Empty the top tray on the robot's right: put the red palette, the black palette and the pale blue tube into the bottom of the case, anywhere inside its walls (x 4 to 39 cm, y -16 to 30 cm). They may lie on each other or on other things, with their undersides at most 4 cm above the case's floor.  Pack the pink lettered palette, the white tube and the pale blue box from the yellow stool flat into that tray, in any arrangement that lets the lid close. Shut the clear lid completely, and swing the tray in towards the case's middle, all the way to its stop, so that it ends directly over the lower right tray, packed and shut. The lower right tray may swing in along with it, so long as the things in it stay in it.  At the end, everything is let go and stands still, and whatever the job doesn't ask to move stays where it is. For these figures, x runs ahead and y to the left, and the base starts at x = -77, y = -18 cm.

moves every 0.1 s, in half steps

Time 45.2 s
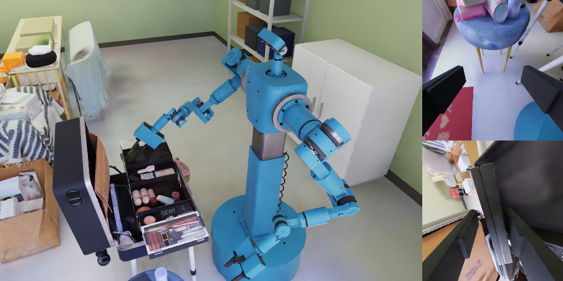C534 R390772622433573488573568507032e473739695 L514821463429567479472500596072e640755501 E500547

R491498495508466494493
R495502496508472496481
R497504501505478497483
R499502502503488499481
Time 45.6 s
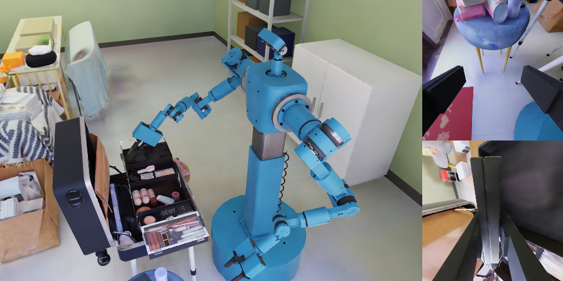C534 R390773621438576479571565525016e471735701 L514821463429567479472500596072e640755501 E500547

R497500501500500500484
R498500499500502500485
R498500499500500500485
R500500500500500500485
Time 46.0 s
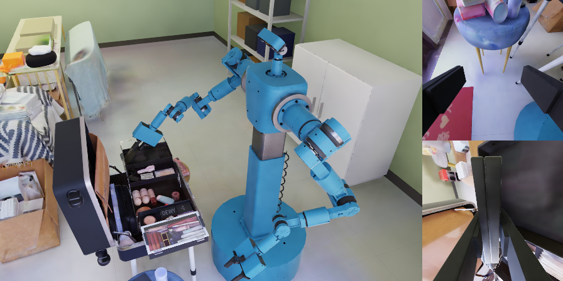C534 R390773621438576479572565525016e470735702 L514821463429567479472500596072e640755501 E500547

R507488504
R515476505
R519454506
R521438507
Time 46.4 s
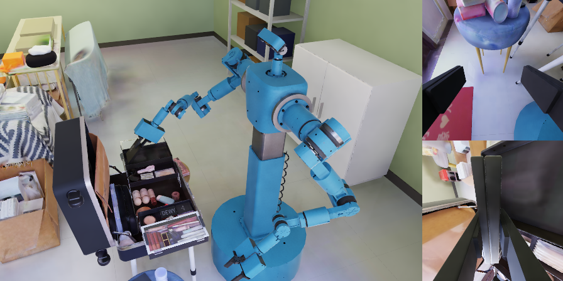C534 R394766622439576479572565525016e470734702 L514821463429567479472500596072e640755501 E500547

R523436480492498512490
R525444455487498521490
R531454447486498523490
R531454441486498525490
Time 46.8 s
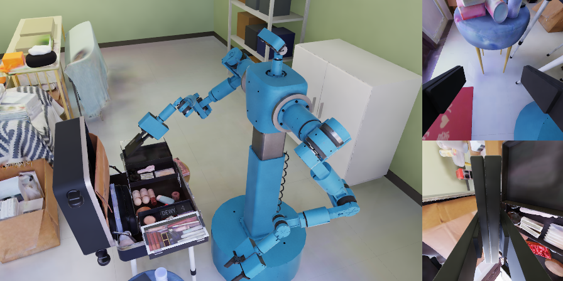C534 R398753614427563473560578519016e472736700 L514821463429567479472500596072e640755501 E500547

R538456447488498525490
R544452447486496525490
R526476471492498512490
R506500494e511512493
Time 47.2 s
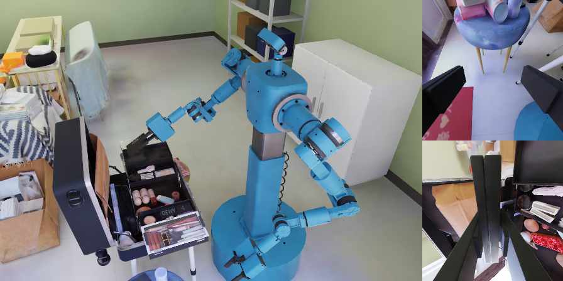C534 R405746605420551467549586514016e476741696 L515821463429567479472500596072e640755501 E500547

Re509508497
hold
hold
hold
R507512479501494498490e500500494
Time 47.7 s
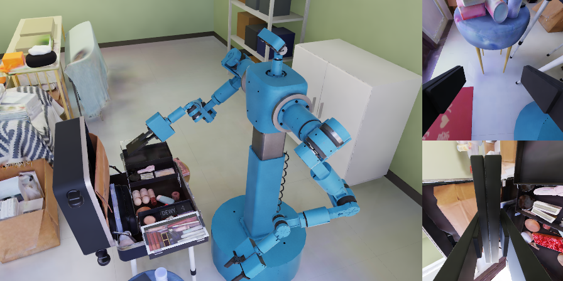C534 R405746604421551466549586514016e476742695 L515821463429567479472500596072e640755501 E500547

R526548424506482495490e492498472
R552592370510470488490e483494446
R577624336513462485490e479492426
R594638328516458484490e479488414
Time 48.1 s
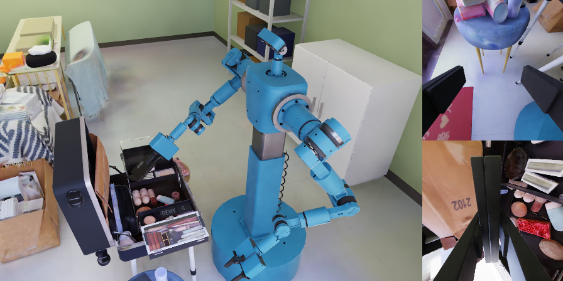C534 R418768576435561454551579533016e473741684 L514821463429567479472500596072e640755501 E500547

R596638354517462485490e481484414
R588620381516466490490e485482420
R568594417513474493490e491486436
R538558460508486496490e497492463
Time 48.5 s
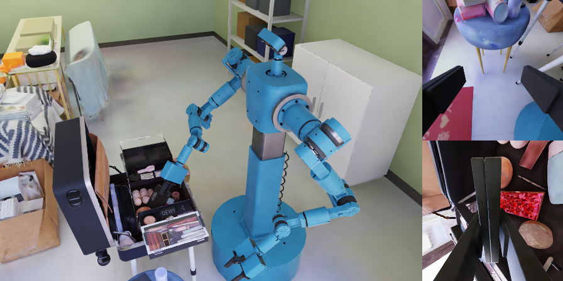C534 R435792553452571448547571552016e470738669 L515821463429567479471500596072e640755501 E500547

R514518481503494499490e499496485
R503502497
R501500498
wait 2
R502512501
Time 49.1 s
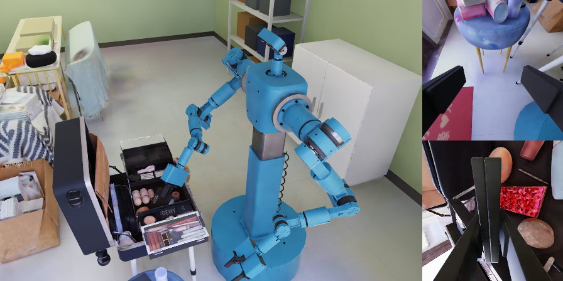C534 R436794552453571447547570553016e470738667 L515821463429567479471500596072e640755501 E500547

R501524498
R501528498
R503524499
R502514501500500500514
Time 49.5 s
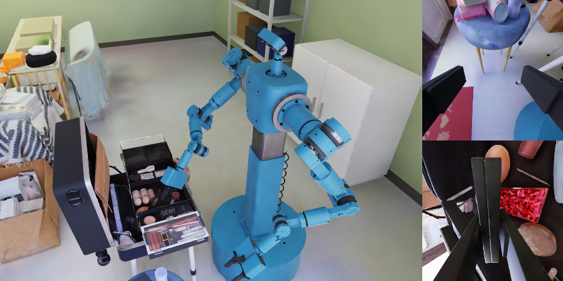C534 R436798551453571447546571553018e472739667 L515821463429567479471500596072e640755501 E500547

hold
R500500500500500500496
R500500500500500500490
hold
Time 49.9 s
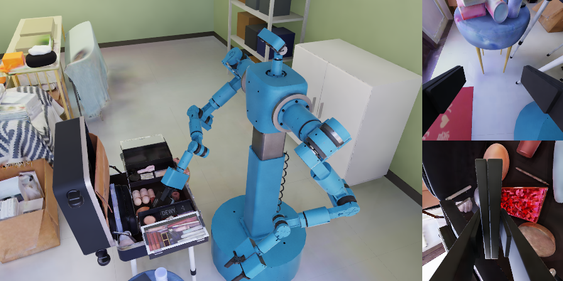C534 R436799551453571447546571554019e472739667 L515821463429567479471500596072e640755501 E500547

hold
hold
hold
R501502503512500489524
R503502505524500478524
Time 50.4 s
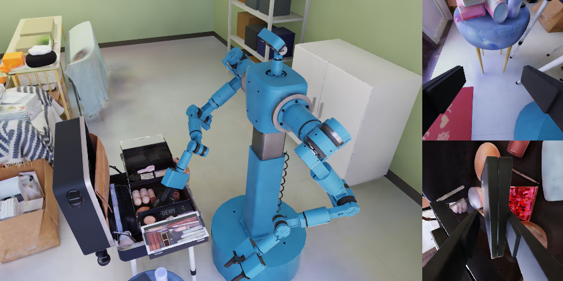C534 R437800553458577452551564558036e470737665 L514821463429567479472500596072e640755501 E500547

R501502503523500480529
R506514506520500483517
R508520509517500485507
R506520506512500489507
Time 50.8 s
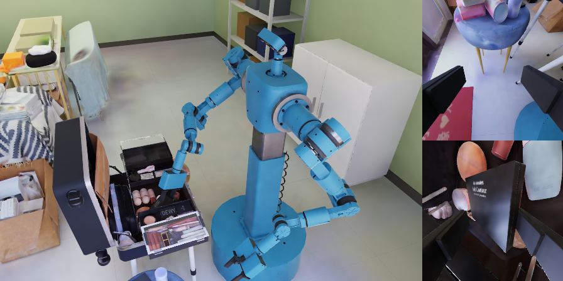C534 R438803554468588464559548565061e466730657 L514821463429567479472500596072e640755501 E500547

R506522506509500492507
R508524509509500492500
R508524509509500492500
R508524509511500493500
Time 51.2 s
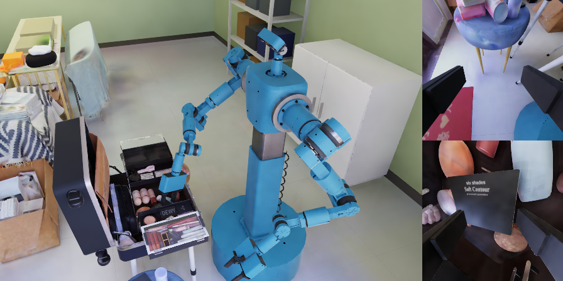C534 R440809556474592470562540568066e466729654 L514821463429567479472500596072e640755501 E500547

R508520507509500492500e512506483
R510510509e513514500
R514504515
R510460514
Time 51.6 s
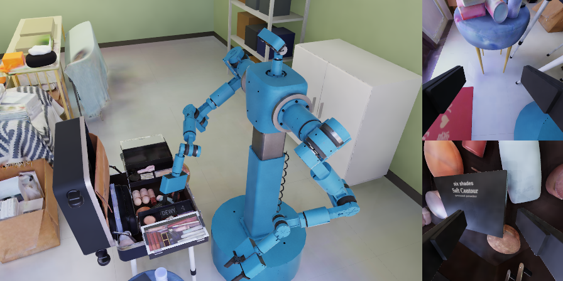C534 R442809559476594474562535570066e467730654 L514821463429567479472500596072e640755501 E500547

R506418514496498499500
R509412532488492492500
R520426550483488486500
R526440563483490486506
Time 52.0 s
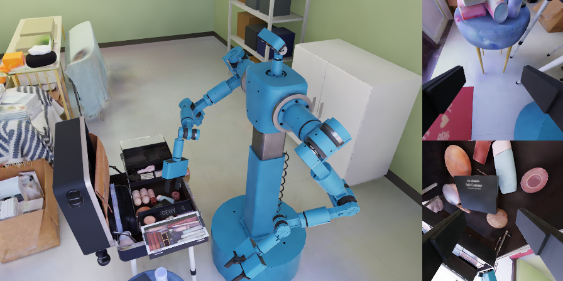C534 R446792566485592464560538570068e461727669 L515821463429567479471500596072e640755501 E500547

R538444567481490486506e503516608
R539446569481490486500e512514609
R539446569481490486500
R539444569481490486500
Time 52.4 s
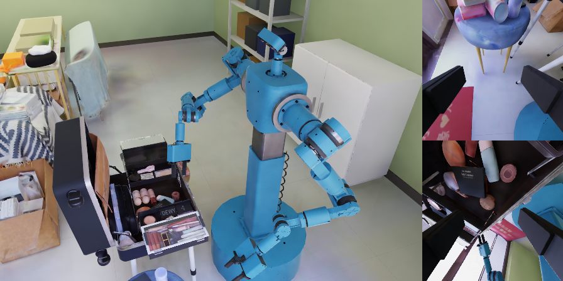C534 R455780580498587450559541570071e462728690 L515821463429567479471500596072e640755501 E500547

R538446571483490486500
R520470542490494493500
R500494513
hold
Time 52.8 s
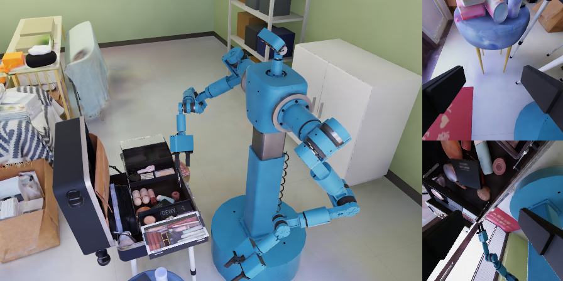C534 R459774587504583444558543569071e464727703 L514821463429567479472500596072e640755501 E500547

hold
hold
R507518525503502497500e509504518
R523560587509504486500e537512568
R545600657514506475500e571514621
